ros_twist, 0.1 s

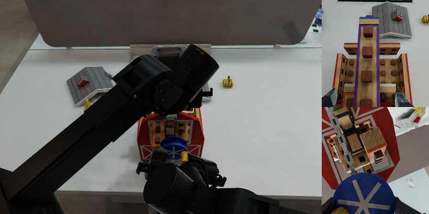R 250 -9 244, 84 20 -50, 1 92 39, 59. L 387 0 286, 71 1 -71, 1 -100 0, 60. Camera -1 -1 701, 64 4 -77, 2 -100 -3

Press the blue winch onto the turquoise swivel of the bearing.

right_twist: {linear: {x: 0.030, y: 0.008, z: -0.006}, angular: {x: 0.00, y: 0.00, z: 0.00}}
right_gripper: {position: 0.018}
left_twist: {linear: {x: 0.000, y: 0.000, z: 0.000}, angular: {x: 0.00, y: 0.00, z: 0.00}}
left_gripper: {position: 0.060}
